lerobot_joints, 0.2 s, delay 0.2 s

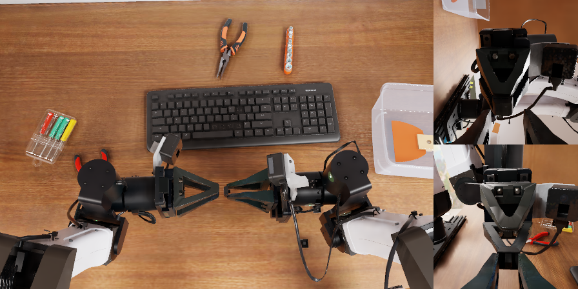R joints 19 91 18 69 -72 -2, 218 -8 183, -1 100 -1, 100 1 -3, 16. L joints -14 88 17 69 76 -88, 218 30 187, 1 -100 0, 1 0 100, 26. Camera 27 35 897, 36 -2 -93, -3 -100 1
{"right_j1.pos": 18.7, "right_j2.pos": 91.1, "right_j3.pos": 18.3, "right_j4.pos": 69.3, "right_j5.pos": -72.2, "right_j6.pos": -2.2, "right_grip.pos": 17, "left_j1.pos": -13.9, "left_j2.pos": 87.7, "left_j3.pos": 17.1, "left_j4.pos": 69.2, "left_j5.pos": 76.2, "left_j6.pos": -87.5, "left_grip.pos": 27}

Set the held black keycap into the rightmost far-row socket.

{"right_j1.pos": 18.8, "right_j2.pos": 90.4, "right_j3.pos": 18.3, "right_j4.pos": 69.3, "right_j5.pos": -72.1, "right_j6.pos": -2.1, "right_grip.pos": 13, "left_j1.pos": -13.9, "left_j2.pos": 87.9, "left_j3.pos": 17.2, "left_j4.pos": 69.3, "left_j5.pos": 76.2, "left_j6.pos": -87.9, "left_grip.pos": 29}
